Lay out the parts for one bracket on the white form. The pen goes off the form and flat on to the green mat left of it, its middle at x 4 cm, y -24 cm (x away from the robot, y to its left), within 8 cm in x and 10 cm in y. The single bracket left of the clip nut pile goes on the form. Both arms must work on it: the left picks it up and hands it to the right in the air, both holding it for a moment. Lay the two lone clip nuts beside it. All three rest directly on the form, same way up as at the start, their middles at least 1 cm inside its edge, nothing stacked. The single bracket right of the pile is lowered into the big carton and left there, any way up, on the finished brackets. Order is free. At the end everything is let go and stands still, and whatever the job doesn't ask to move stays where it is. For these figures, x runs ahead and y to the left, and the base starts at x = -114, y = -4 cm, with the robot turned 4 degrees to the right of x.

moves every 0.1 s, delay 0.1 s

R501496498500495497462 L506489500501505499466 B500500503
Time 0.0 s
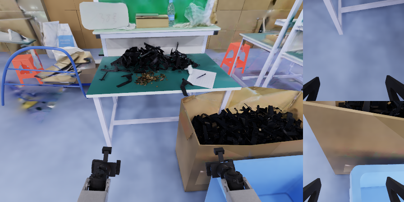C538 R586690358507565576599485504089e581655208 L442687358491563577599512501089e452655207 E500538

R502490498500491493461 L512477500503509498466
R508482494499483486475 L520455500505518497480
R510477491499476481500 L527441499506525496500
R513473488499470476500e593472497 L528431499507528497500
R512469486498465473500e605461501 L530428499508529497500
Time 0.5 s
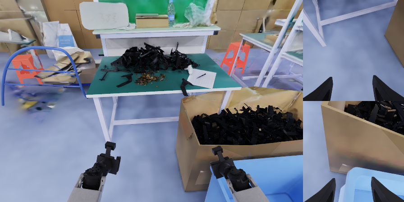C538 R586685357500565576593472524048e596652208 L454672357518558579596506474054e439652207 E500538

R511465483498460469500e614448507 L532425500509530496500e443481524
R512461482498455466500e621435513 L534423501510530495500e447479532
R514457480497450462500e626422519 L531426502509529496500e454478537
R515454477496445459500e629409525 L528430503508527497500
R516452476496443457500e624402528 L518448504507518498500
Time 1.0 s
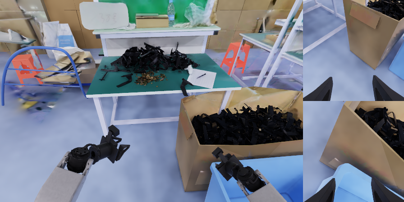C538 R588677354491567573570452553049e623640210 L473637355565545561567503426054e415644218 E500538

R516458476496449460500e610408526 L507473504504506499500
R518458473495447458500e605402528 L507485501502505499500
R518465474495453462500e589411525 L508493498500504499500
R520462473495450459500e585405526 L504495500
R522458472495447457500e580401528 L498494503
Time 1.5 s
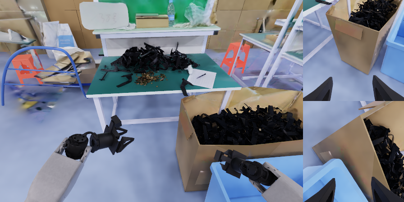C538 R588668351482571568532439572049e644624216 L476629355571542556560505420054e410640225 E500538

R523455472495444455500e572400528 L499495501
R525452472495442453500e564402526 L500496501
R527450471495441452500e555407524 L501497501
R528449472496441451500e547414521 L501498500e495497501
R529449474497443452500e538424518 L501499500e495497501
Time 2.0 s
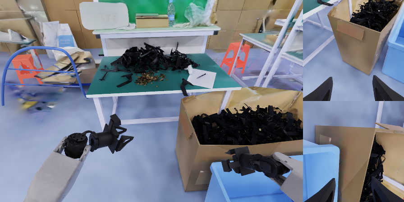C538 R590658345478579557475439575049e659605222 L476628356571541557560505421054e410640225 E500538

R528450477497446455500e529435514
R525452482498452460500e520449511
R519456487499458466500e513463508
R511463490499465474500e508475506
R504471492499472481500
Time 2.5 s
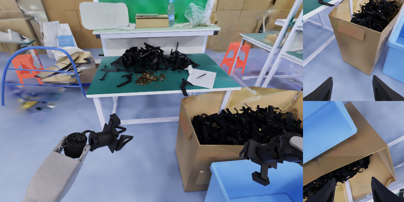C538 R600639336496591540404485524049e668583228 L476628356571541557561506421054e408639225 E500538

R501481494500481488500
R499489495499487492500
R498495497499494496500
R498497499
R497498500
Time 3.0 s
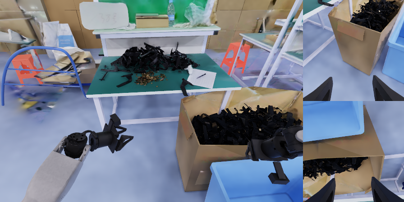C538 R601634334500592538400498505049e670579229 L476628356571541557560505421054e408639225 E500538

R496500499
R496500499
R497500499
R498500499
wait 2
B505500501
B510501501
B515501502
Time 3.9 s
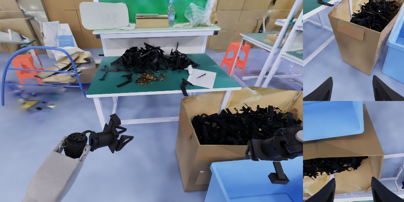C538 R600633334500592539400498505049e669579230 L476628356571541557560505421054e408639226 E500538

B518502502
B519502502
B520503502
B520503502
B520503502
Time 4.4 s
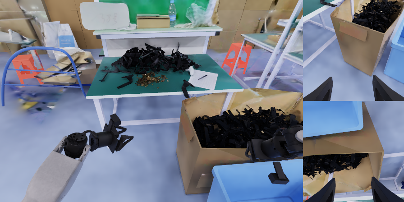C537 R603631336500592539400498505049e673577231 L479625358571541557561505421054e411637228 E500538

B520503502
B519503502
B519503502
B519503502
B520503501
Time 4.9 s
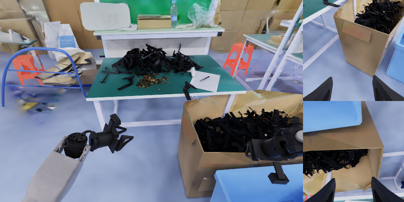C538 R599634338500592539400498504049e669580234 L475628360571541557561505421054e408640229 E500538

B520503501
B520503502
B520503502
B519503502
B519503502
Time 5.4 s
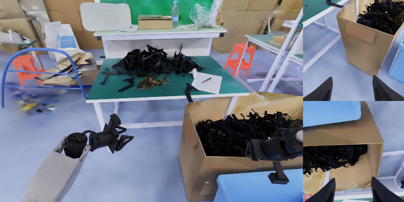C538 R597636339500592539400498505049e666582234 L473631361571541557560505420054e404642231 E500538

B519503502
B520503502
B520503502
B520503502
B520503502
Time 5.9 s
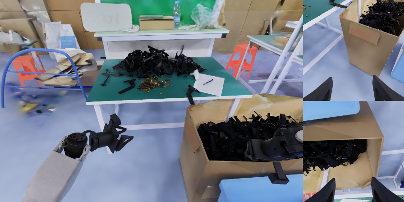C538 R601634338500592539400498505049e670580233 L476629360571541557560505421054e409640230 E500538

B520503502
B520503502
B520502501
B519502501
B519503502
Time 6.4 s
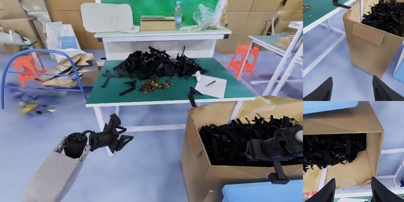C537 R599631337500592539400498505049e667577232 L474625359571541557560505420054e406637229 E500538

B519503502
B519503502
B520503502
B520503502
B520503502
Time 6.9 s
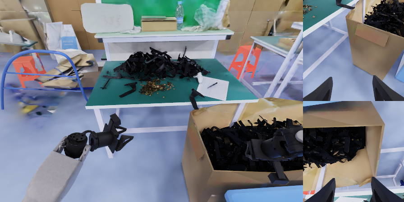C537 R597634339500592539400498504049e666580234 L472629361571541557561505421054e405640230 E500538

B520503502
B520503502
B520503502
B519503501
B519503502
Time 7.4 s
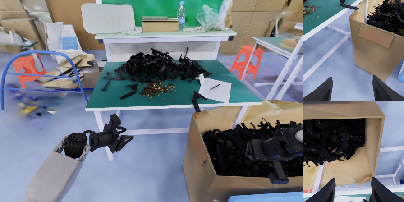C537 R601635336501592539400498506049e669581230 L477629359572541556560505420054e408641230 E500538

B519503502
B519503502
B520503502
B520503502
B520502502
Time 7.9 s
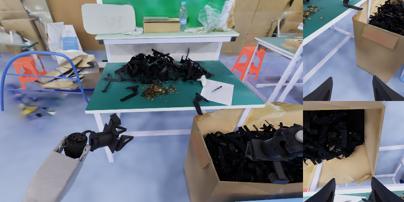C537 R602632337500592539400498505049e671578232 L477627359571541557560505420054e410639229 E500538

B520502501
B520502501
B520503502
B520503502
B519503502
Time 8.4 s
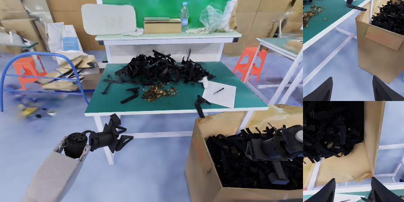C537 R603635339500592539400498505049e672581234 L479629362571541557560505420054e411641232 E500538

B519503502
B519503502
B520503502
B520503502
B520503501
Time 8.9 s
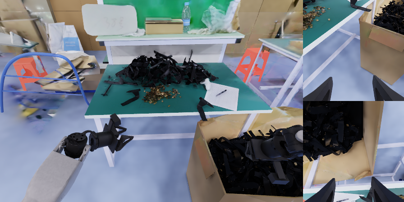C538 R600635338500592539400498505049e669581233 L476629360571541557560505420054e408641230 E500538

B520503501
B519503502
B519503502
B519503502
B520503502
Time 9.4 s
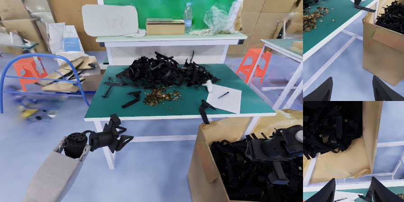C537 R601633338500592539400498505049e670579233 L476628359571541557561505421054e409639229 E500538

B520503502
B520503502
B520503502
B520503502
B519503502
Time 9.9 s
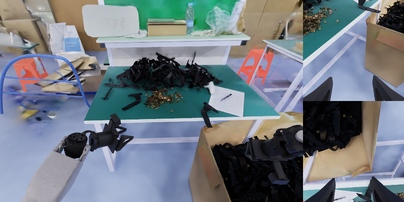C538 R600637335501592539400498506049e668583229 L476631358572541556560505420054e407643228 E500538

B519503501
B519502501
B520502502
B520502502
B520503502
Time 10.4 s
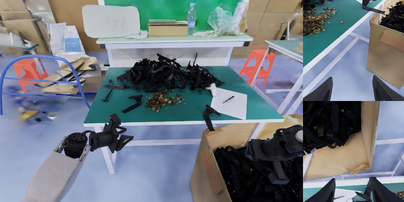C537 R599632338500592539400498505049e668577233 L474626360571541557560505421054e407638230 E500538

B520503502
B520503502
B520503502
B520503502
B519503502
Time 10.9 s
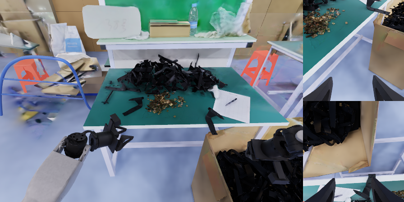C537 R601633338500592539400498504049e670579233 L476627359571541557561505421054e409639229 E500538

B519503502
B519503502
B520503502
B520503501
B520503501
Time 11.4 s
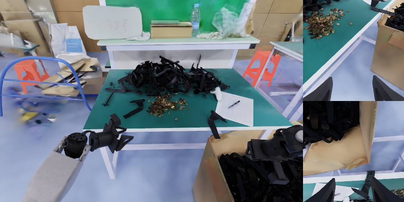C537 R605636339500592539400498505049e674582234 L481631361571541557561505421054e413642231 E500538

B520503502
B519503502
B519503502
B519503502
B520503502
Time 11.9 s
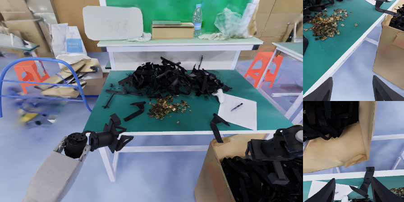C537 R601634340500592539400498504049e672580236 L476628360570541558561505421054e411640229 E500538

B520502502
B520502502
B520502501
B520503502
B520503502
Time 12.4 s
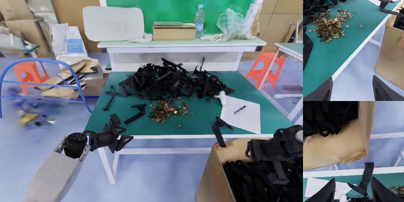C538 R600635338500592539400498505049e669581233 L476629360571541557560505421054e408641230 E500538

B520503502
B519503502
B519503502
B519503502
B519503502
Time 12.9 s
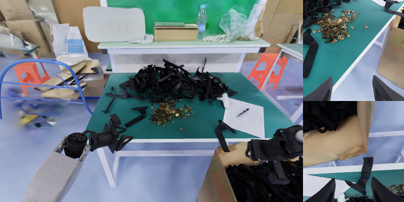C537 R601633338500592539400498505049e670579233 L476628360571541557560505420054e408639230 E500538

B520503501
B520503501
B520503502
B520503502
B520503502
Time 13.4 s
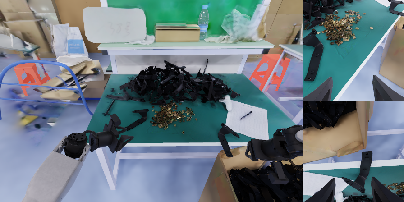C539 R601636333501592539400498506049e669582227 L476631356572541556560505420054e407642226 E500538

B520503502
B520503502
B520503502
B519502502
B519502502
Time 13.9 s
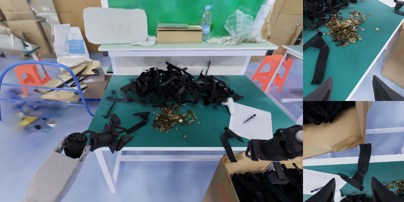C538 R597637332501592539400498506049e664583225 L473632356572541556559505420054e403643226 E500538

B519502502
B520503501
B520503502
B520503502
B520503502
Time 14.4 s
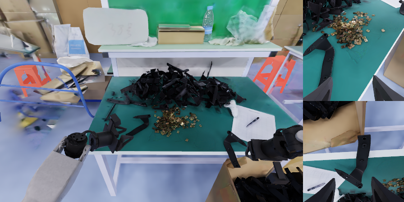C538 R601634338500592539400498505049e671580233 L477628360571541557561505421054e409640229 E500538

B520503502
B520503502
B520503501
B519503501
B519503502
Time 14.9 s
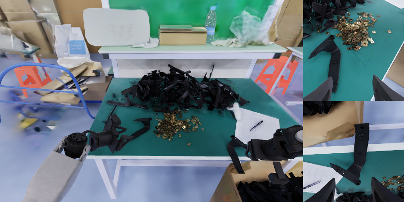C537 R599633338500592539400498505049e667579232 L474628360571541557560505420054e406639230 E500538

B519503502
B520503502
B520503502
B520503502
B520503502
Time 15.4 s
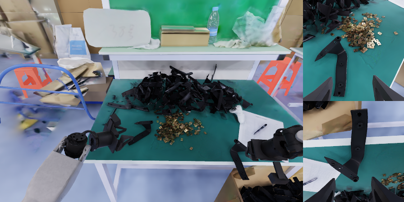C537 R602630337500592539400498505049e671576231 L478624360571541556560505420054e409636230 E500538

B520502502
B520502502
B519502502
B519503501
B519503501
